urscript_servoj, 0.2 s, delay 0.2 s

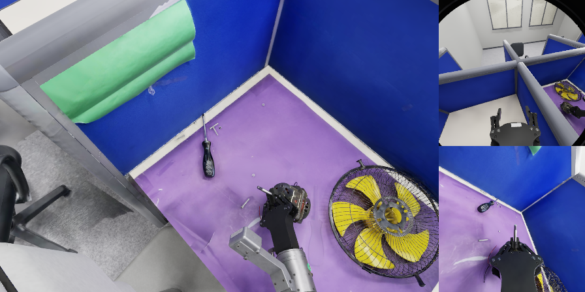R joints -18 23 -12 -115 -32 -8 33, 396 -41 101, 65 69 -32, 66 -29 69, 7. L joints -14 109 -13 -86 -84 57 -37, 470 444 530, 77 -27 -58, -34 -94 -3, 70. Camera 189 -52 748, 31 26 -92, 66 -76 1
servoj([-0.3062, 0.4040, -0.2025, -2.0013, -0.5506, -0.1373, 0.5718]) # right
rq_move(229) # right
servoj([-0.2442, 1.8977, -0.2223, -1.4994, -1.4685, 1.0010, -0.6544]) # left
rq_move(0) # left

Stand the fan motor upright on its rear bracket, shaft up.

servoj([-0.1794, 0.2817, -0.2340, -1.8745, -0.4416, -0.1226, 0.5785]) # right
rq_move(255) # right
